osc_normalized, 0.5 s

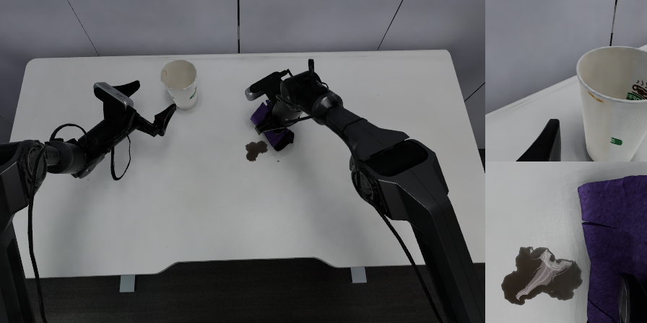R 499 -80 55, 17 11 -98, 53 -85 0, 17. L 537 207 130, 77 -58 -25, -60 -80 2, 99. Camera 88 17 858, 36 -1 -93, -3 -100 0

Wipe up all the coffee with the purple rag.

[-0.093, 0.308, -0.161, 0.033, -0.034, -0.010, 1.00, 0.000, 0.000, 0.000, 0.000, 0.000, 0.000, -1.00]
